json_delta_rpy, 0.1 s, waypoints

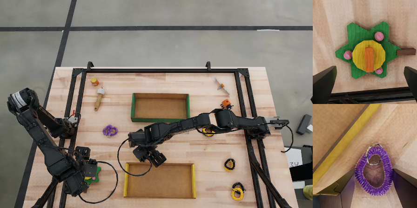R -102 72 17, -20 26 -95, 77 64 2, 42. L -195 339 80, 0 0 -100, -100 10 0, 79. Camera -301 6 1047, 41 1 -91, 0 -100 -1

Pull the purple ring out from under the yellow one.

{"right": {"position": {"x": 0.1, "y": -0.6, "z": -3.0}, "rotation": {"roll": 0.0, "pitch": -0.1, "yaw": -0.1}, "grip": 0.72}, "left": {"position": {"x": -0.2, "y": 0.5, "z": -0.1}, "rotation": {"roll": 0.1, "pitch": -0.1, "yaw": -0.3}, "grip": 0.99}}
